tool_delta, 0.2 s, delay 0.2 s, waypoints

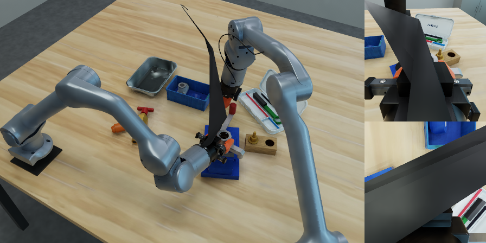R 139 788 797, -5 98 17, 46 -12 88, 0. L 117 744 621, 56 34 76, 81 0 -59, 40. Camera 863, 0 74 68, 100 0 0

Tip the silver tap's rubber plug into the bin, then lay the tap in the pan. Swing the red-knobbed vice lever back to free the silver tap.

R442502492500500501500 L529495496500500500460
